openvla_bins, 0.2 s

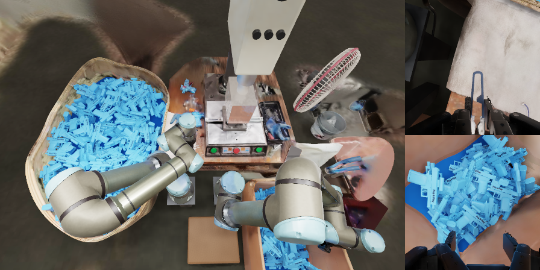R 614 531 919, -2 46 89, 65 -67 36, 67. L -73 79 1054, -2 46 89, -29 -85 44, 20. Camera 1082, 2 -46 -89

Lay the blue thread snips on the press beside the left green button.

128 128 128 128 128 128 194 148 113 120 128 133 138 0
